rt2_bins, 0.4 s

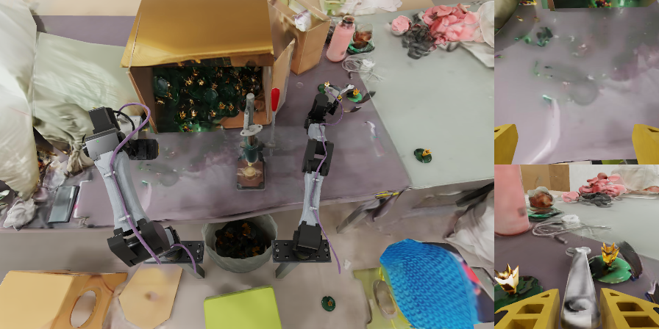R 708 -464 73, 73 -68 -4, -68 -73 0, 24. L 269 312 285, 52 0 -85, 1 -100 0, 75. Camera -192 -19 1002, 49 -2 -87, -1 -100 1

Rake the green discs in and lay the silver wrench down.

0 108 106 128 127 129 93 255 128 128 128 128 128 128 49
